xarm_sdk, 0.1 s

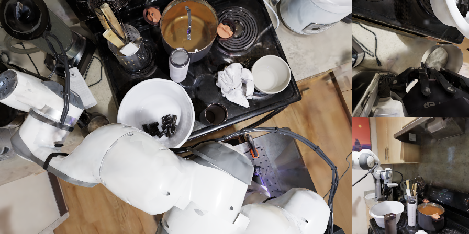R 524 446 131, -17 -7 -98, -96 -21 18, 4. Camera 351 167 916, 6 -3 -100, -37 -93 0
arm.set_servo_cartesian([523.8, 445.8, 131.1, 169.8, -1.7, -77.3])
arm.set_gripper_position(35)

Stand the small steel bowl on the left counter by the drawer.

arm.set_servo_cartesian([535.8, 463.7, 51.6, 170.3, -0.2, -70.7])
arm.set_gripper_position(4)
